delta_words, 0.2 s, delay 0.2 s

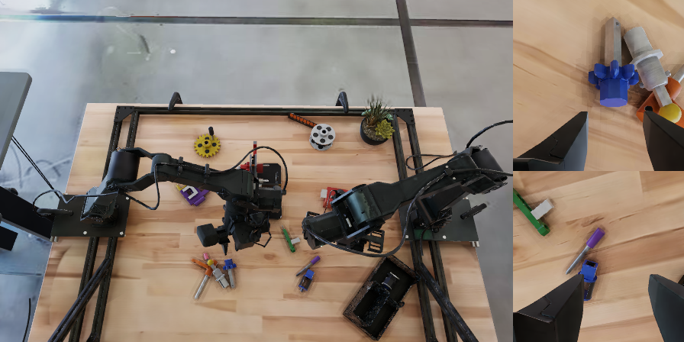R 187 854 196, -3 100 -2, 97 3 -25, 35. L -70 966 202, -12 82 -56, -89 -35 -31, 29. Camera 1030, 0 91 41, 100 0 0

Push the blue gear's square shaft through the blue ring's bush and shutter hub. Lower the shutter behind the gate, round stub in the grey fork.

R left 45 down 61 near 53 tipaway 11 cw 11 tipright 2 open 1 L tipaway 0 open 1
